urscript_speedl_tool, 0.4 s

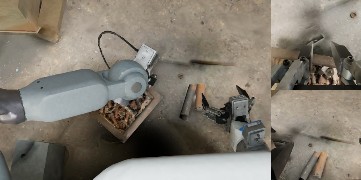R 241 958 219, -17 57 80, 98 -1 22, 101. L 37 1064 300, 19 93 32, 86 1 -51, 28. Camera 1189, 0 98 22, 100 0 0

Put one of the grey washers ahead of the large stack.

speedl(in_tool([0.000, 0.000, 0.000, 0.00, 0.00, 0.00]), a=5) # right
rq_move(0) # right
speedl(in_tool([-0.138, -0.152, 0.008, 0.30, -0.09, -0.76]), a=5) # left
rq_move(182) # left
